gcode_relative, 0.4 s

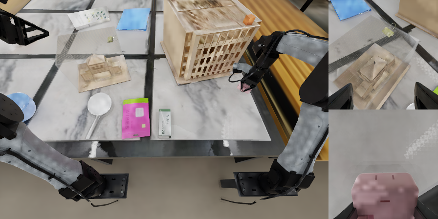R 429 -349 54, -4 0 -100, 73 -68 -3, 45. L 427 466 338, 72 -44 -53, -53 -85 0, 62. Camera 5 75 574, 49 -2 -87, -1 -100 1

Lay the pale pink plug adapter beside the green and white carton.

T1 G91 G1 X-63.1 Y90.0 Z4.7 A-0.2 B-0.1 C-12.7 S37.9
T2 G91 G1 X0.0 Y0.0 Z0.0 A0.0 B0.0 C0.0 S63.3
